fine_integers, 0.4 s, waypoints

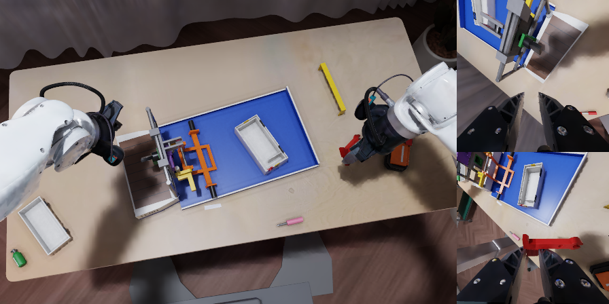R 392 -296 168, -12 44 -89, 55 -72 -43, 20. L 512 227 218, 36 -12 -93, -59 74 -32, 22. Camera 172 15 999, 31 -4 -95, -14 -99 0
39183,-29564,16846,-25431,-8021,-304,1958,51235,22678,21786,-9834,26443,-3407,2172

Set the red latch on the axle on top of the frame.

40962,-18243,20130,-23067,-3662,-2659,0,51216,22691,21796,-9854,26444,-3399,2174
